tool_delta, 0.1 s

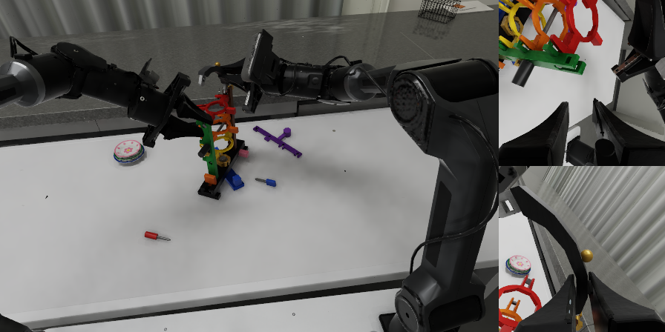R -60 336 616, -90 12 42, 28 -60 75, 10. L -102 367 491, 76 60 26, 58 -80 16, 24. Camera 582, -3 70 72, 100 4 0

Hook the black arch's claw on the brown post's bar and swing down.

R496496501500500500490 L500500500500500500501
